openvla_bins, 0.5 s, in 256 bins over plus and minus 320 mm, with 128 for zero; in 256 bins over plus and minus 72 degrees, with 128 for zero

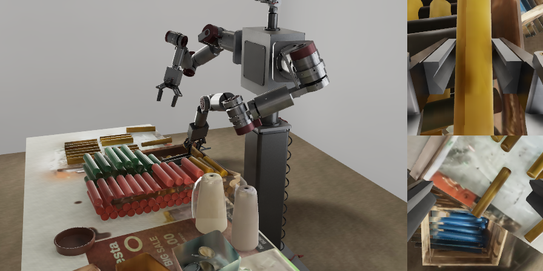R -206 -166 2365, -28 93 21, -85 -35 40, 82. L -50 70 2130, -16 59 79, 91 -23 35, 33. Camera 911, 0 -94 -34

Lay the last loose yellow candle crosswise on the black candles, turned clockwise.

128 128 128 128 128 128 254 127 137 131 128 128 128 68
